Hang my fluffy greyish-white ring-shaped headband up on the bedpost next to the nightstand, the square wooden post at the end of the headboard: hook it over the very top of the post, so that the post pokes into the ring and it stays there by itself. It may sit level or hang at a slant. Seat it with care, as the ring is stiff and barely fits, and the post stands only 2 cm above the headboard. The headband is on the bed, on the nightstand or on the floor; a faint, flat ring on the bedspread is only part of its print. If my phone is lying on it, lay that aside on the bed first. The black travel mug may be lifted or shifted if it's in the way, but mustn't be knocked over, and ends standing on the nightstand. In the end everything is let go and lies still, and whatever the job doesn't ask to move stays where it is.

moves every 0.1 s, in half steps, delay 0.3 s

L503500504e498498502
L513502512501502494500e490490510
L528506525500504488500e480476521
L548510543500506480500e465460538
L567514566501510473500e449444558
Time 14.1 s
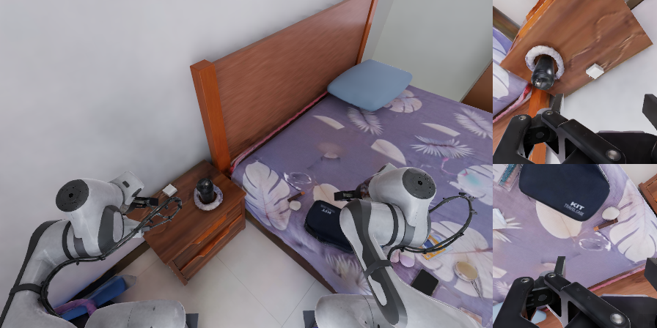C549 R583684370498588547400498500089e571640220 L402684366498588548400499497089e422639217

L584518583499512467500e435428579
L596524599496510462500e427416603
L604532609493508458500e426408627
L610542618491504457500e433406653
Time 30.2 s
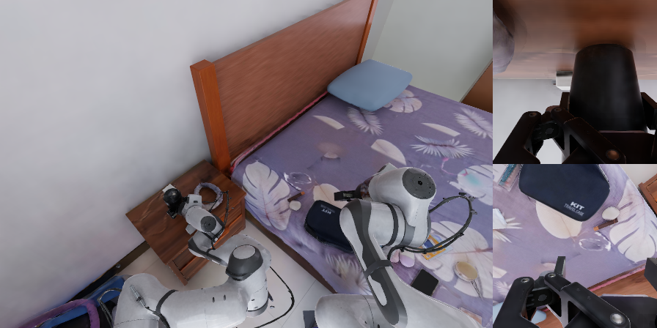C549 R583684370498588547400498500089e571640220 L397771423436547561431500427076e495702308

L499498515
L499500513
L498498509
L499498504
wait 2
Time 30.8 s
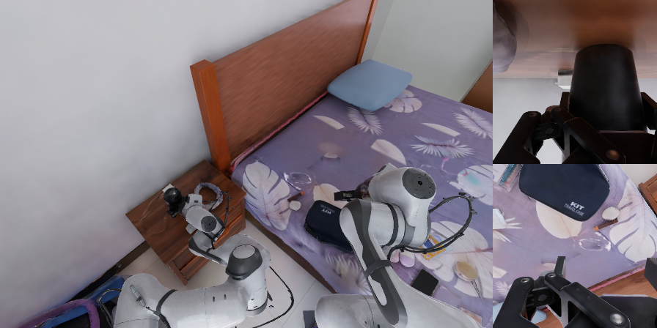C549 R583684370498588547400498500089e571640220 L397771424436546561431500428076e495703309

hold
hold
L500498502500500500514
L500498502500500500513
L500498502500500500513
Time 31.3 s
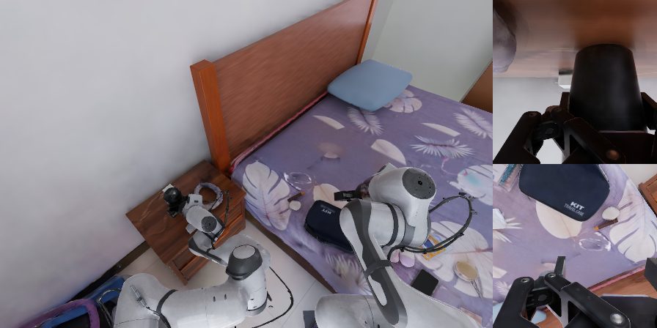C549 R583684370498588547400498500089e571640220 L397771425436545562431500428076e494704309

L500500500500502500506
hold
Le501504496
Le501502496
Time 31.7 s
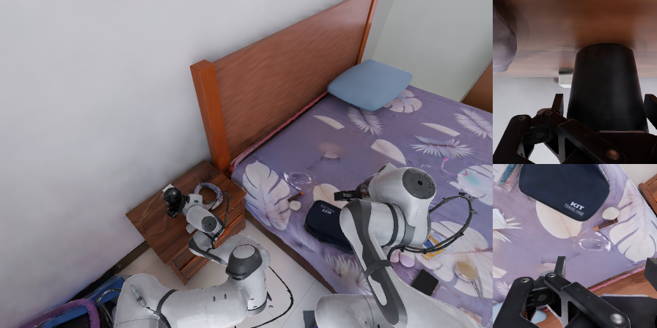C549 R583684370498588547400498500089e571640220 L397771425435545562431500428089e494704309

L505498503
L505496503
L505496503
L504498501
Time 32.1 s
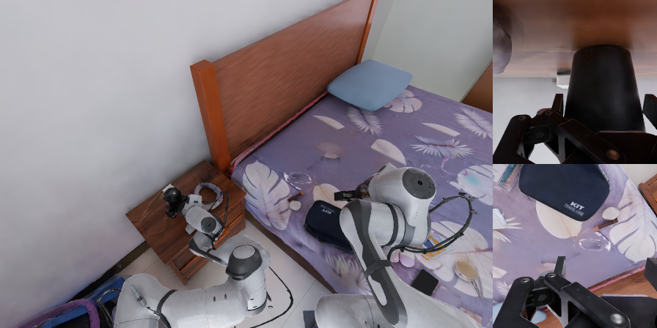C549 R583684370498588547400498500089e571640220 L396772424435545562431500428089e494705309

L521484483
L540472465
L559460447
L573456430
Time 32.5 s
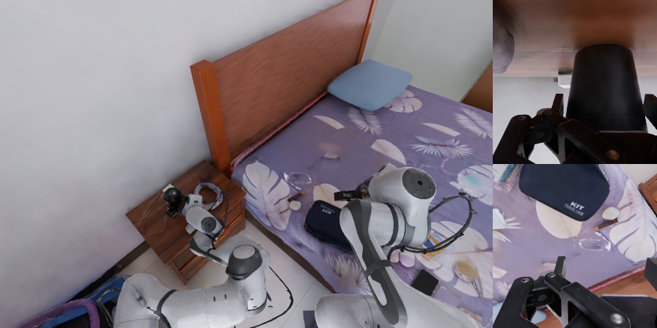C549 R583684370498588547400498500089e571640220 L396771425435545562431499428089e494704309

L579458418492500491500
L578462414490502490500
L574470432476510482500
L567476449467518476500e499352445
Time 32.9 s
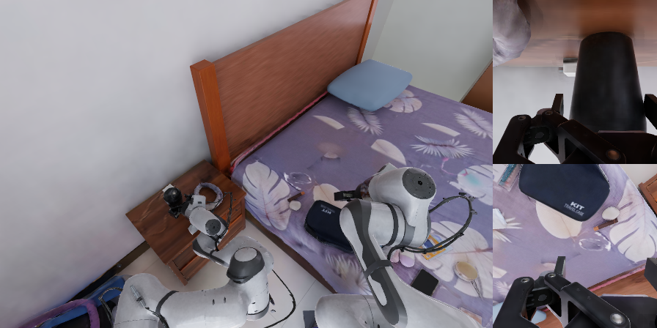C549 R583684370498588547400498500089e571640220 L402766422435541564430500429089e496700305

L562480465457524470500
L558484472452528467500
L555490470452530463500e459326478
L559494469451530461500e441318490
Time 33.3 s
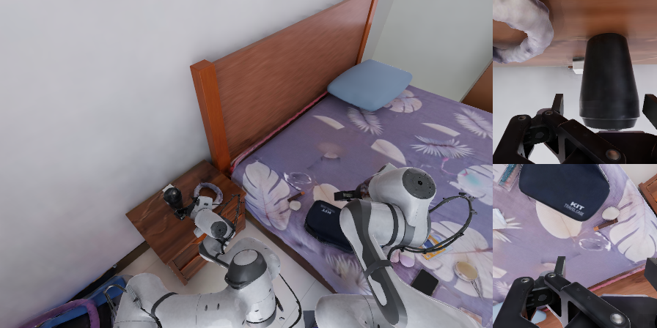C549 R583684370498588547400498500089e571640220 L413760416440547565426498433089e498686298

L561498469453526461500
L565502466453520461500
L562506465457512460476
L558508466461502457476
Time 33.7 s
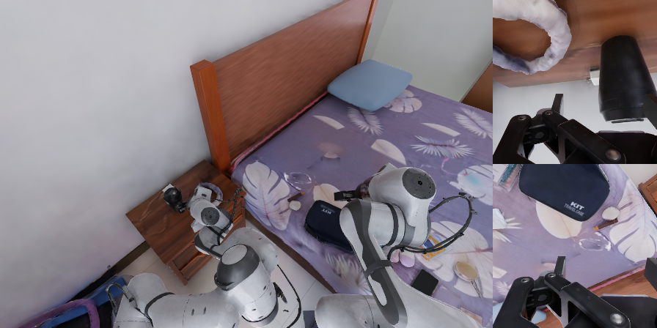C549 R583684370498588547400498500089e571640220 L418756418454564561417495444089e495668297

L550512467467492458479
L546514468470484461489
L540516467474474464500
L539516470477466468500
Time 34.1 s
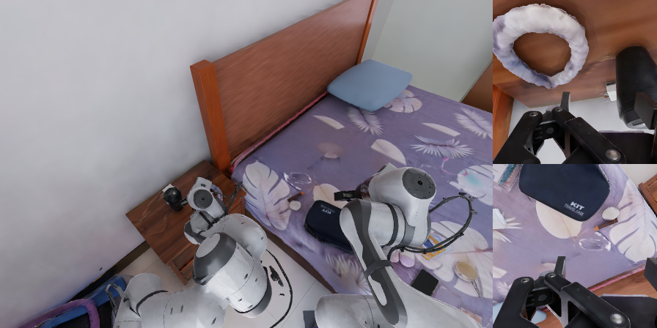C549 R583684370498588547400498500089e571640220 L425754419468579552413497451071e487651298

L538514476480456471500
L536512478483450475500
L529512482483446479500
L523512483484444481500
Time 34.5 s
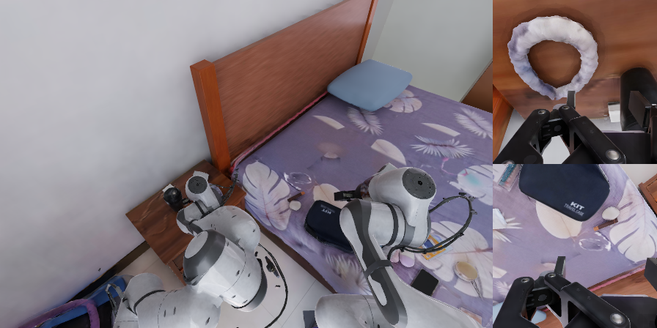C549 R583684370498588547400498500089e571640220 L429755418477589540419506441065e483647298

L519512484482444483500
L515512485482444483500
L512512487482442483500
L510512488482442483500
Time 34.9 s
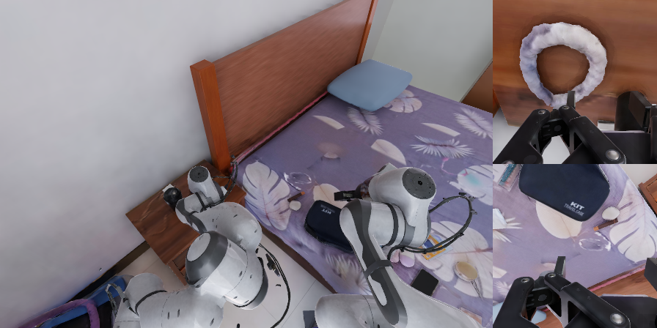C549 R583684370498588547400498500089e571640220 L434755418481593530437512424065e484648299

L510512488482442483500
L510510488480442484500
L512510487480442484500
L514508487480442484500
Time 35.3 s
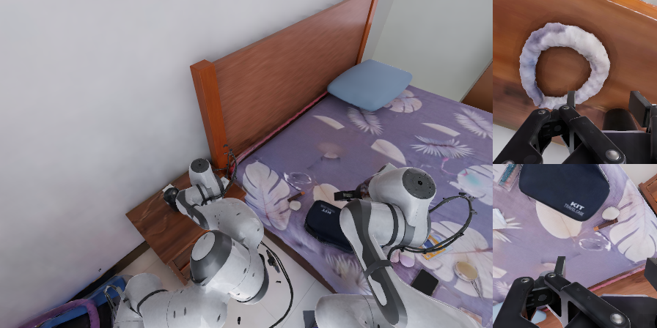C549 R583684370498588547400498500089e571640220 L436756419485597521460513410065e485651302

L514508487480442484500
L515508485480442484500
L515508485480442484500
L517510484480442482500
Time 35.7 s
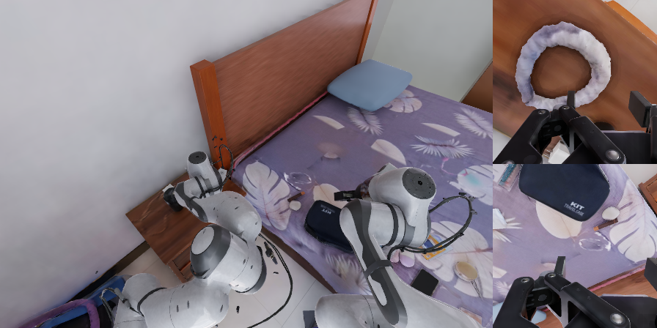C549 R583684370498588547400498500089e571640220 L438756420491599513486511402065e484653307

L515510483483456487500
L513512483486472493500
L514512481489482496500
L516514476489488498500
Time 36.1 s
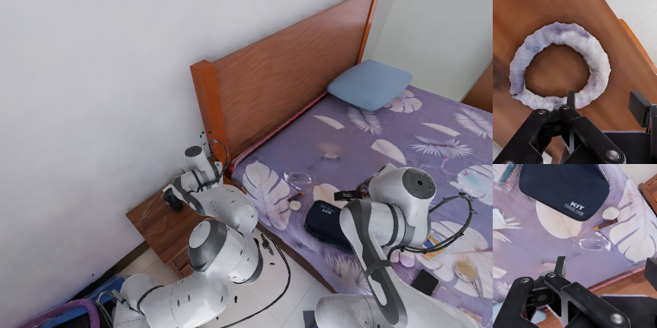C549 R583684370498588547400498500089e571640220 L440756421498600506512506401065e482653311

L514516477489490498500
L511516475490492500500
L511514475490492500500
L509514476490492500500
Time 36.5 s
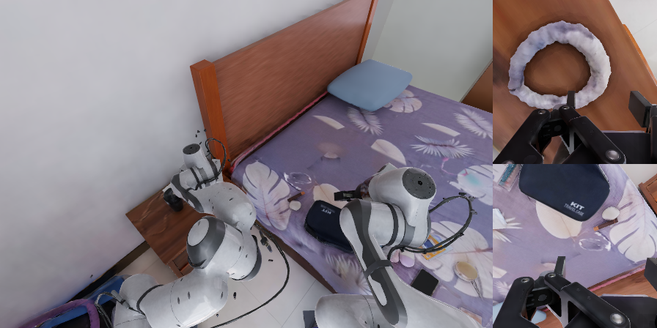C549 R583684370498588547400498500089e571640220 L440756422500600504519504402065e481653313

L509514476490492500500
L509514476490492500500
L509514476490492500500
L509514476490492500500
L506512480492494500500
L503508487494498501500
L500502492
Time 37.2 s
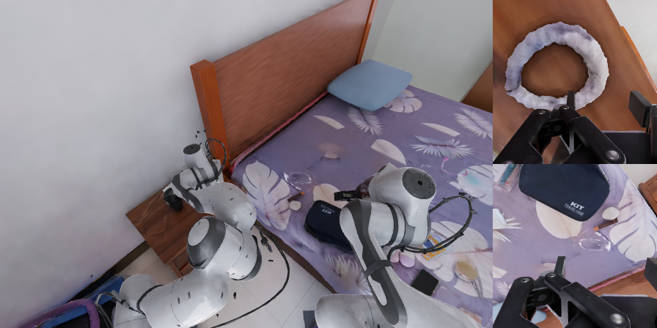C549 R583684370498588547400498500089e571640220 L441756421500600503520503402065e482653313

L499500494
L499498494
L499498494
L499498494
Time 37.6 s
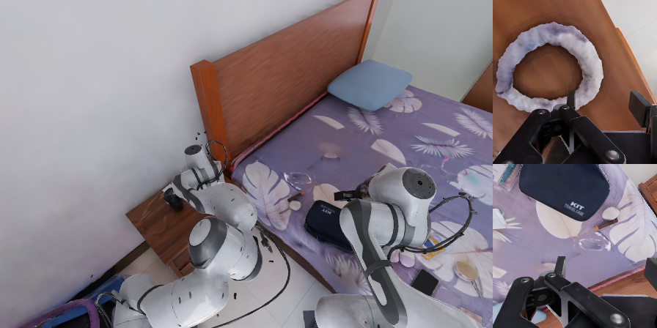C549 R583684370498588547400498500089e571640220 L441758419500600500522500402065e482654313

L499498494
L499498494
L499498494
L499498496
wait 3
L502528502500498500500
L505558503500496500500
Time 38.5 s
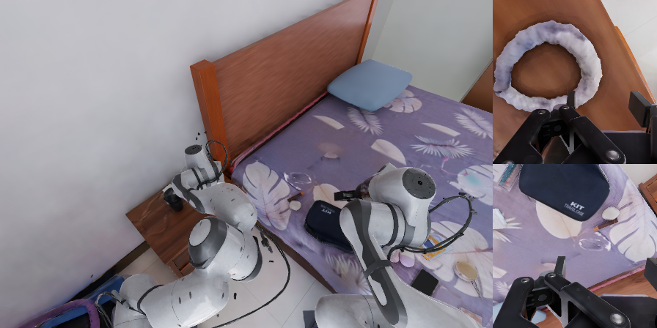C549 R583684370498588547400498500089e571640220 L441758419500600500522500402065e482654313

L503574505502494502500
L499584513504494501500
L493582518507496503500
L492574520507496503500
L490556522509498502500
L490546522508498500500
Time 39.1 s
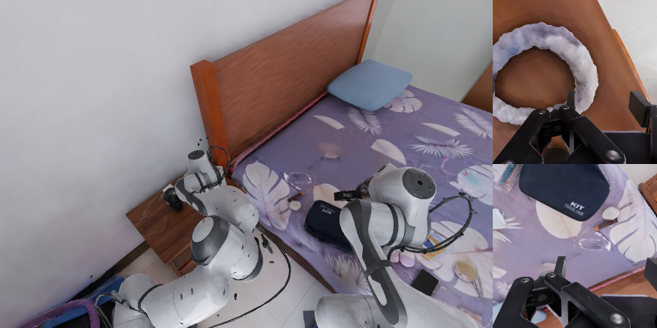C549 R583684370498588547400498500089e571640220 L443767417500600497523497403065e483657315

L492538520508500500500
L492534520508500500500
L491532518508500500500
L491528518508500500500
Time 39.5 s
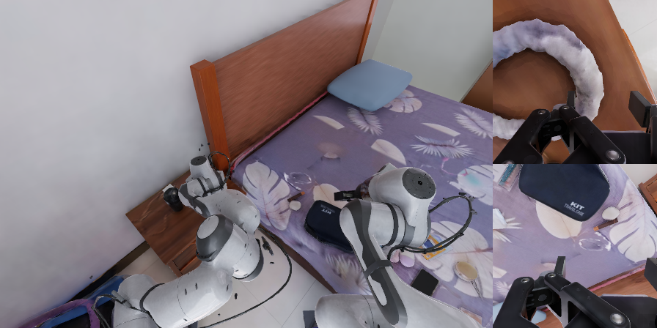C549 R583684370498588547400498500089e571640220 L443776417499600497525497403065e484662317

L491526518508500500500
L490526518508502500500
L490526518508502500500
L489524517508502500500
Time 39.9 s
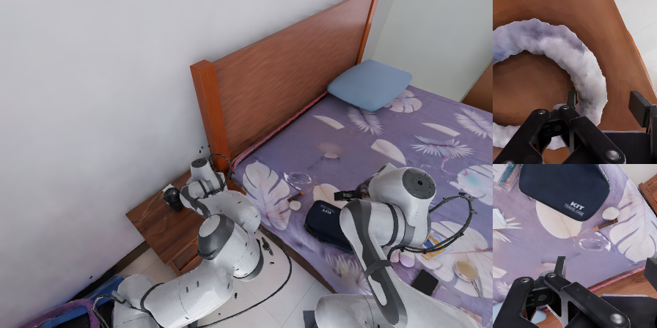C549 R583684370498588547400498500089e571640220 L443779417499600497525497403065e484664318

L489518517508502500500
L489512517508502500500
L491510516508502498500
L491508516508502498500
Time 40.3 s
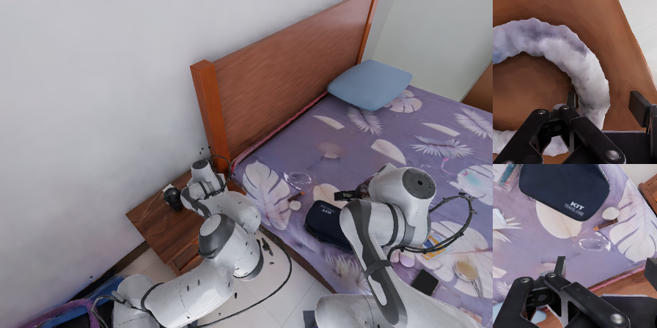C549 R583684370498588547400498500089e571640220 L443782417499600497526497403065e484665319

L491508516508502498500
L491508514508502498500
L491508514508502498500
L491508514508502500500
L491508514508502500500
L491508514508502500500
L491508514508502500500
L493508514508502500500
L492508510506504499500
L493506504
L493504504
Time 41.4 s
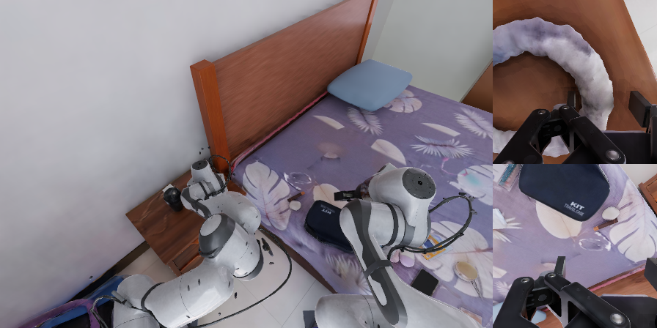C549 R583684370498588547400498500089e571640220 L443782419499600498526499404065e484666319

L495502503
L495502503
L496502503
L496502503
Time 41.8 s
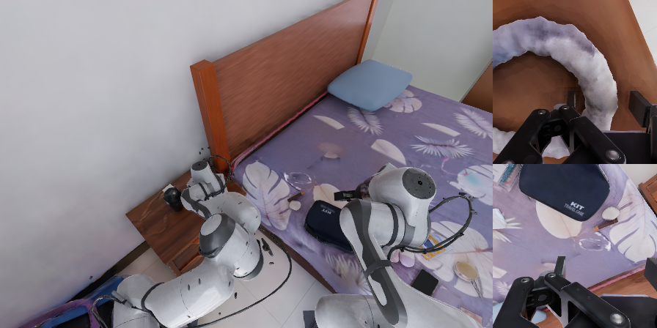C549 R583684370498588547400498500089e571640220 L442783419499600499526500403065e484666320

L496502501
hold
hold
hold
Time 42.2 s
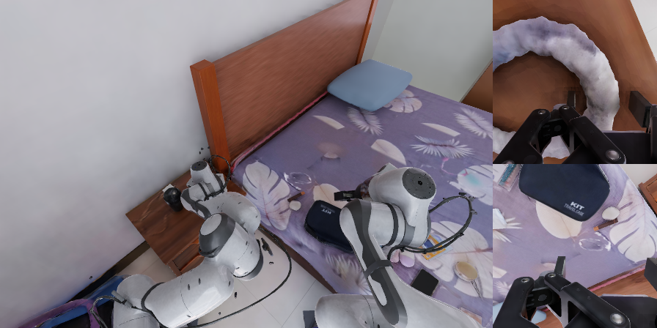C549 R583684370498588547400498500089e571640220 L442783420499600500525500403065e484666320

hold
hold
hold
hold
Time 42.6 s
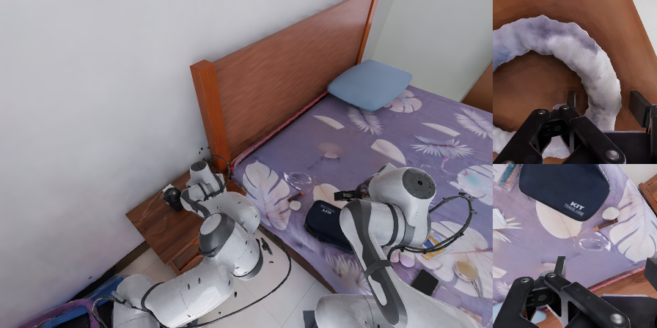C549 R583684370498588547400498500089e571640220 L441783420499600501524501403065e484666320

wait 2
L502498500500500500460
L502498500500500500460
L502498500500500500460
L502498500500500500460
L502498500500500500460
L504500497498500500467
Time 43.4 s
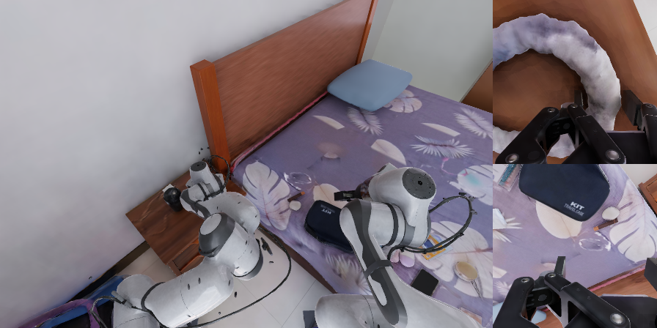C549 R583684370498588547400498500089e571640220 L441783420499600500525501403046e484666320

L504500497498500500467
L504500497498500500468
L504500497
L504500497
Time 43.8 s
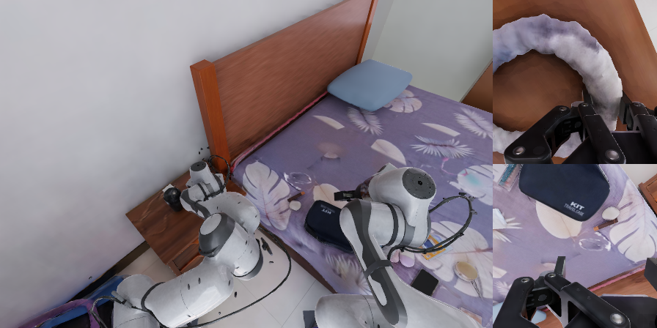C549 R583684370498588547400498500089e571640220 L441783420499600501524501403032e484666320

L504500497
L504500497
L504484497
L504470497
L512446498498508500490
L518426498498516498490
L534430495497530496490
L544444495497542496490
L549460492497550496490
L551470491497552496490
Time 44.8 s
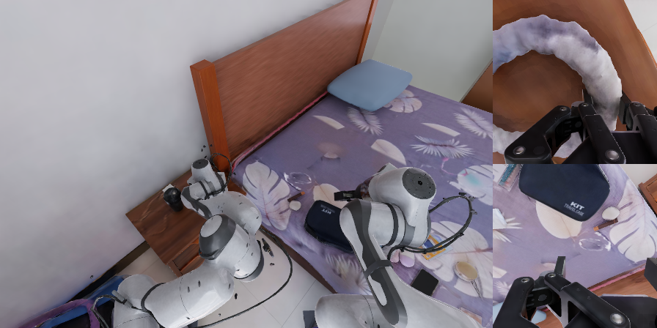C549 R583684370498588547400498500089e571640220 L443778421498600501519502402032e485665318

L550474494497554496490
L549474498497554496490
L543484499497548496490
L539494500497544496490
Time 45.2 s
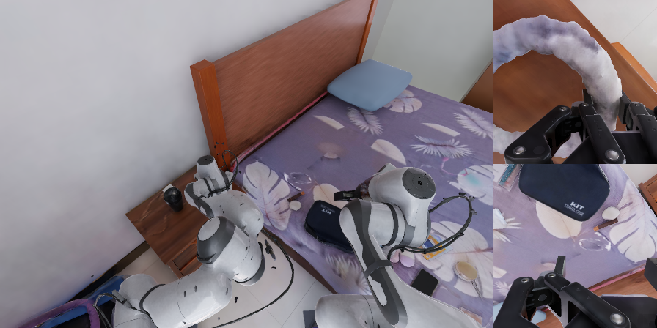C549 R583684370498588547400498500089e571640220 L451773420499600501496501400032e485661315

L529512500497532496490
L519524502498522498490
L509526504498514498490
L500526510500508500490
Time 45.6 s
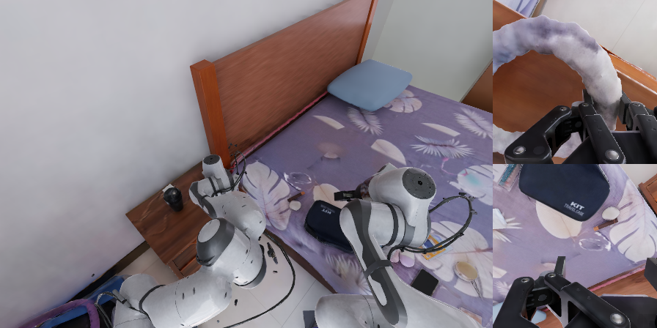C549 R583684370498588547400498500089e571640220 L457773420499600501472501404032e485660313

L493524518
L490522520
L488522523
L490524522
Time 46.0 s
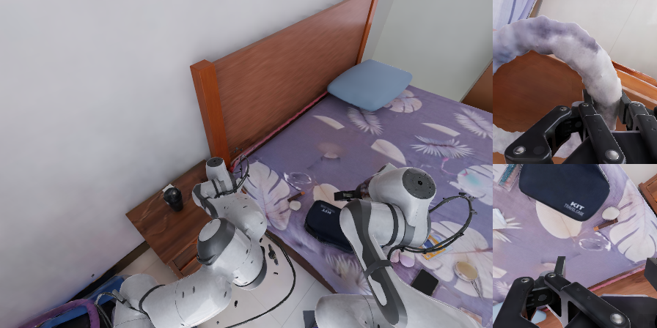C549 R583684370498588547400498500089e571640220 L460777417500600498466499406032e486660313

L490524522
L493524524
L491518524
L491512524
